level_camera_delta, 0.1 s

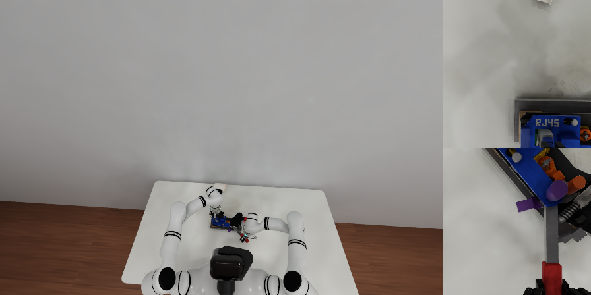R 149 1266 321, -1 100 2, 71 0 70, 22. L -32 1209 432, -2 100 -9, 99 1 -10, 11. Camera 1338, 0 75 66, 100 0 0

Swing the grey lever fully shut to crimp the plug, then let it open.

R500501500500500500478 L500500500500500500489
